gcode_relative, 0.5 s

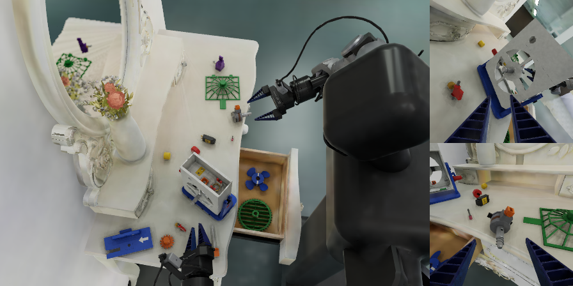R 245 -438 37, 88 42 -22, 43 -90 2, 79. L 377 52 91, 23 -96 -14, -64 -26 73, 31. Camera 280 334 1124, 7 -49 -87, -99 -14 0

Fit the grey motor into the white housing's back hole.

T1 G91 G1 X15.0 Y8.3 Z-5.5 A0.3 B-0.3 C-0.3 S64.1
T2 G91 G1 X0.0 Y0.0 Z0.0 A0.0 B0.0 C0.0 S31.8
